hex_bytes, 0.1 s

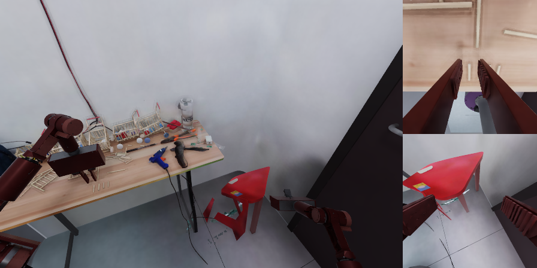R 402 811 503, 1 73 68, 100 0 -2, 92. L -477 606 472, 0 100 1, 92 0 39, 21. Base. Camera 647, 0 61 79, 100 1 0

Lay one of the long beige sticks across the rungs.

8008008008008008000008F282776B800800800C59800800800
